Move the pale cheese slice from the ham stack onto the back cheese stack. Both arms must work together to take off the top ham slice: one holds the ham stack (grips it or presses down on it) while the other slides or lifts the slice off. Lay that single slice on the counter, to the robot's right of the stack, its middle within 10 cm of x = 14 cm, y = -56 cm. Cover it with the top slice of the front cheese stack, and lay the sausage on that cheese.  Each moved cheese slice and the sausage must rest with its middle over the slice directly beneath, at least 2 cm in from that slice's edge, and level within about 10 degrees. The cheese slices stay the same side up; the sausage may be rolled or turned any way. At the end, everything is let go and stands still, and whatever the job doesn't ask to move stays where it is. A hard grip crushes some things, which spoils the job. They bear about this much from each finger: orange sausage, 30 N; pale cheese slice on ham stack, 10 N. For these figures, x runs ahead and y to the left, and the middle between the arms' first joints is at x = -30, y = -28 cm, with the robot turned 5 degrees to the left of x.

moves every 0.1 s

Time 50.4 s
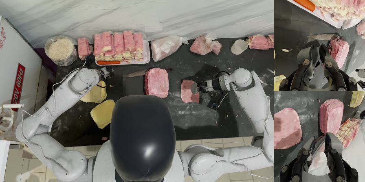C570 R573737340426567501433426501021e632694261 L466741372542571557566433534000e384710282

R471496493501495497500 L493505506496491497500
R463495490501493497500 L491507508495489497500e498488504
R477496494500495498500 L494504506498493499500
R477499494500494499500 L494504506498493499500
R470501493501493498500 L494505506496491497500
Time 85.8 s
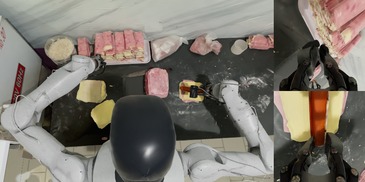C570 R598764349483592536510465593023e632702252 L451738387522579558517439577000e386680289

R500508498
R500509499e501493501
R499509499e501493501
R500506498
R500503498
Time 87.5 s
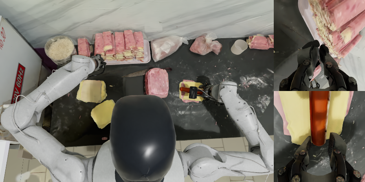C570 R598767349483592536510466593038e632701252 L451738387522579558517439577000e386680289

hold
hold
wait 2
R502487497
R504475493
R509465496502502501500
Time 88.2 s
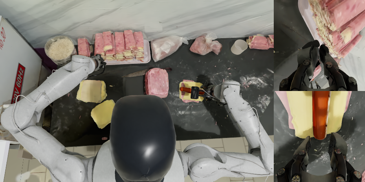C570 R599760347483592535510466594040e632702250 L451738387522579558517439577000e386680289

R513463498502504501500
R520464497499506500500
R523462498499507499500
R516476499499504499500
R507494499
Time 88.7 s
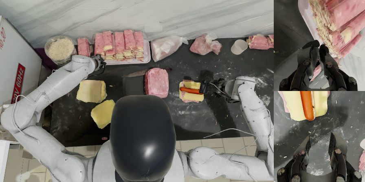C570 R606744347486591538519464592040e633694246 L451738387522579558517439577000e386680289

R502504497
R502503498e500503500
R501501499e500506500
Re500508500
Re500508500
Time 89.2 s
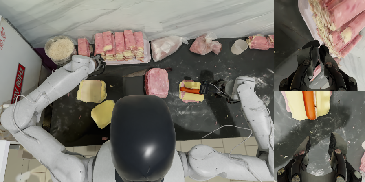C570 R606745346486592537518466592040e633692246 L451738387522579558517439577000e386680289

Re500508500
Re500508500
Re500508500
Re500508500
Re500508500
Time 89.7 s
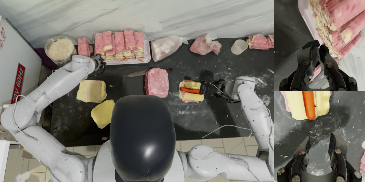C570 R606745346486592537518466592040e633692246 L451738387522579558517439577000e386680289

Re500508500
Re500508500
Re500508500
Re500508500
Re500508500
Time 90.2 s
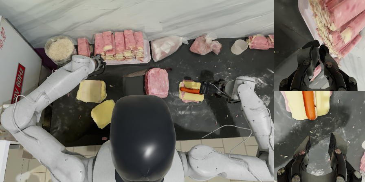C570 R606745346486592537518466592040e633692246 L451738387522579558517439577000e386680289

Re500508500
Re500508500
Re500508500
done
